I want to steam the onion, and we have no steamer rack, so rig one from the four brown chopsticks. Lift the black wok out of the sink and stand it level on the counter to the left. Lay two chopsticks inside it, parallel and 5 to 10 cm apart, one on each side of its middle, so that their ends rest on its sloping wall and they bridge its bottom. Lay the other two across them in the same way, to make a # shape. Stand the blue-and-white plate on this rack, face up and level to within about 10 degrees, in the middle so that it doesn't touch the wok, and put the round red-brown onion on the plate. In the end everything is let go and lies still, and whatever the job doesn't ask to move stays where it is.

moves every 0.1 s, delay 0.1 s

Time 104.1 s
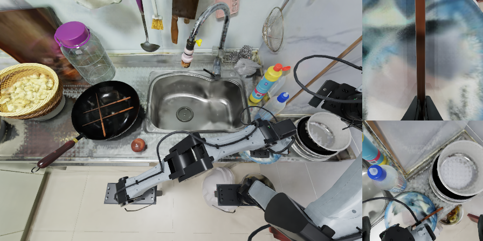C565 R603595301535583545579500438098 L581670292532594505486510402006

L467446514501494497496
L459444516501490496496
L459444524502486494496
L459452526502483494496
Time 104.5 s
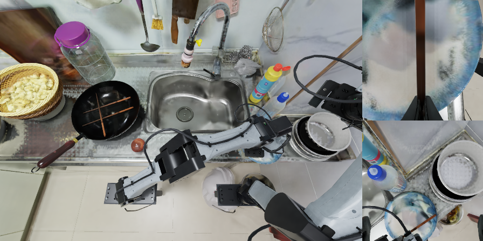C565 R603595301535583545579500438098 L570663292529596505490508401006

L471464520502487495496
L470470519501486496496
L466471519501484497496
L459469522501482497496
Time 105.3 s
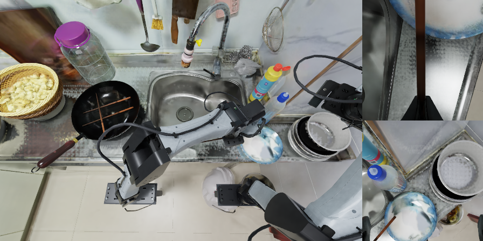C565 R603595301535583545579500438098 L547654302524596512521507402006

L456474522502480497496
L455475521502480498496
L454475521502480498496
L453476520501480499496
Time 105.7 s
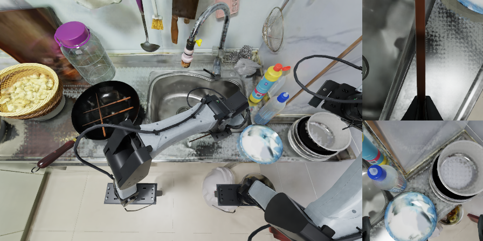C565 R603595301535583545579500438098 L534651308521597515539506408006

L453478519501481499496
L452479518501481499496
L452479517501481500496
L452479516501481500496
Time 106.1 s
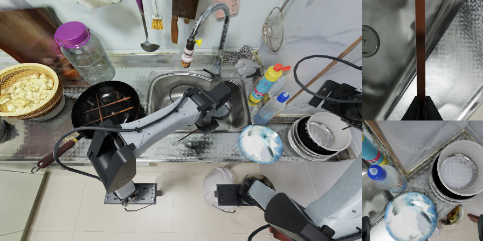C565 R603595301535583545579500438098 L521648313516597517555506417006

L453479517501481499496
L451480516501481499496
L452481515501481499496
L452482514501482500496
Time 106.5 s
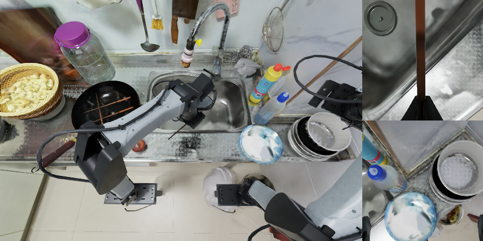C565 R603595301535583545579500438098 L507646319511598517570505429006

L452482514501482500496
L452483514501482500496
L451483513502482499496
L451483512502482499496
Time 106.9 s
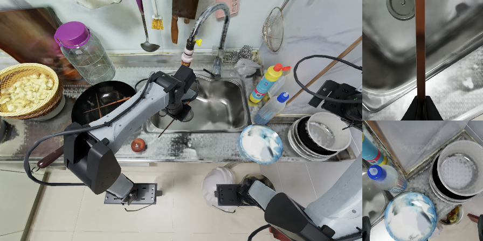C565 R603595301535583545579500438098 L494645324506598517582505443006

L451483511502482499496
L452484511502482499496
L452485510502482499496
L452485509503482499496
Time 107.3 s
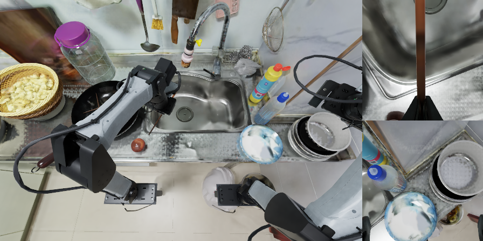C565 R603595301535583545579500438098 L479644329503599516592504460006

L452485509504482499496
L452485508504482499496
L452486507504482499496
L452488507505482499496
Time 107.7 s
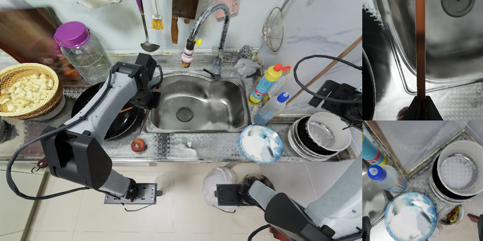C565 R603595301535583545579500438098 L465643334500599517598504478006

L453488508505482499496
L454489508506483499496
L454491508507483499496
L453494508507482499496
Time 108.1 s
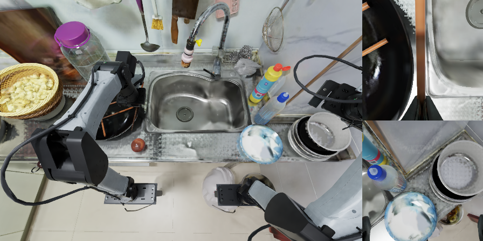C565 R603595301535583545579500438098 L451643338497598519600503497006

L455496506506483499496
L456500505507483500496
L456505505506483500496
L457509503505483500496
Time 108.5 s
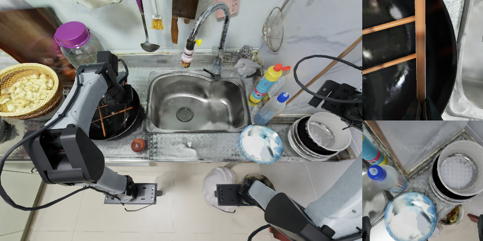C565 R603595301535583545579500438098 L437644342494597525599502515006

L458514503505485500496
L461522502504487500496
L466525499502489500496
L474525497500492500496
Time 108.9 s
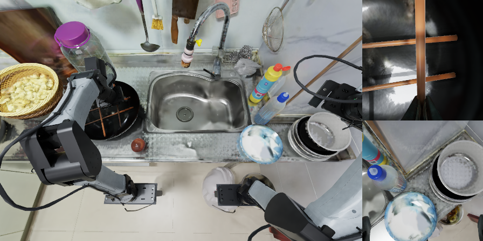C565 R603595301535583545579500438098 L424651345490595530595501530006

L481522497500495500496
L484519498501497500496
L488510497
L491508497
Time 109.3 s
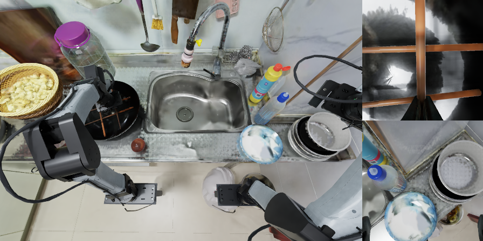C565 R603595301535583545579500438098 L419659345488595529594501535006

L492507498
L492509498
L492508497
L493504498
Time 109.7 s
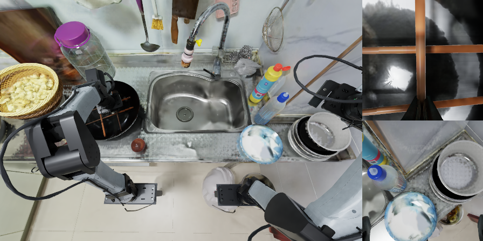C565 R603595301535583545579500438098 L419663345488595530593501536006

L493503498
L493504498
L494506497
L494505497
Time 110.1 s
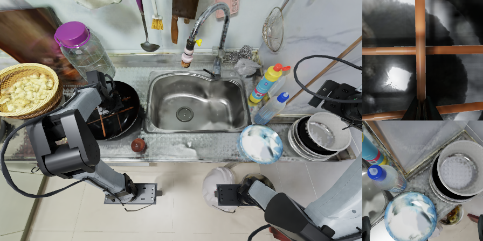C565 R603595301535583545579500438098 L418665345488595530593501536006

L494501498
L494500497
L494499497
L494499497
L495499497
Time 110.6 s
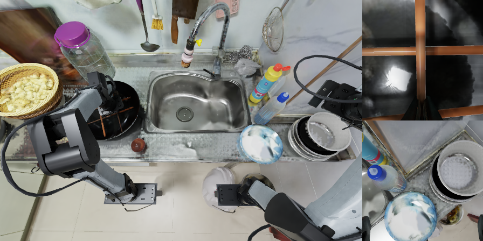C565 R603595301535583545579500438098 L418666345488595530593501536006

L496499498
L498498499
L498498499
L499498499
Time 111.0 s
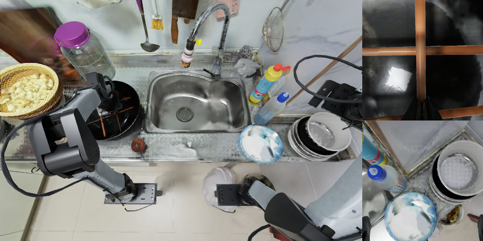C565 R603595301535583545579500438098 L417666345488595530593501536006

hold
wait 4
L499499500500499500523
L499499500500499500524
L500499500500499500516
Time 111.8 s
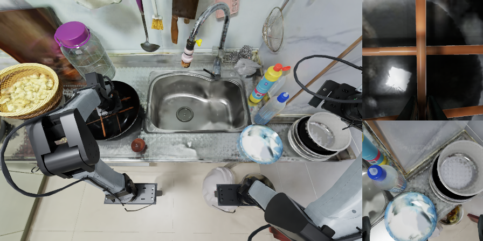C565 R603595301535583545579500438098 L417666344488595530593500536020

hold
L500498501
hold
L500498502
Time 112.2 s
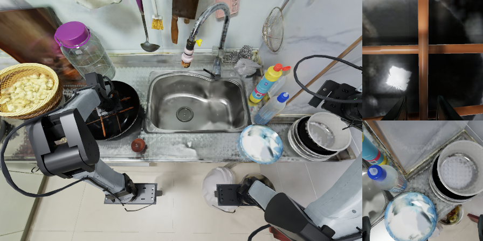C565 R603595301535583545579500438098 L417666344488595529593500536028

L500498502
L500498502
L500498502
L500498502
L500498502
L500498502
L500498502
L500498502
L500498502
L500498502
L500498502
L499498502
L499499501
hold
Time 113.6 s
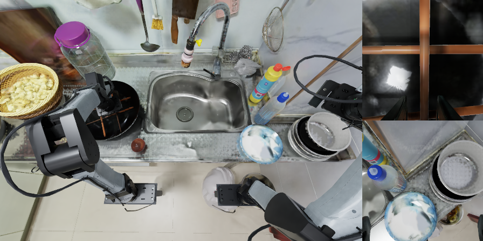C565 R603595301535583545579500438098 L417666344488595529593500537028

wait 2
L503487497
L506475494
L517460490502501500500
L526450490504501499500
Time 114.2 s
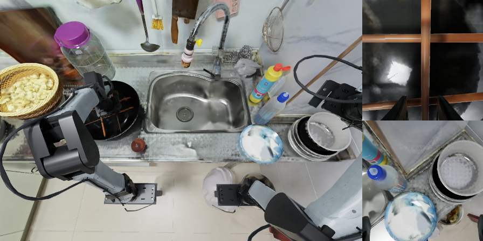C565 R603595301535583545579500438098 L418663341489596526593501537028

L536459489504501497500
L538471490504501494500
L539482487502500492500
L531490489501500493500
